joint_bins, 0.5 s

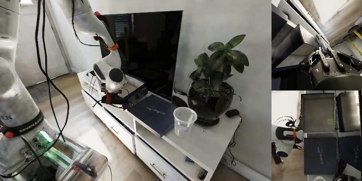R joints -17 27 -2 -140 92 138 -137, 452 -38 133, 37 58 -72, -59 75 30, 30. Camera -97 -589 633, 72 44 -54, 48 -88 -8

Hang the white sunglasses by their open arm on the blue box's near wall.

128 106 125 115 117 127 140 254
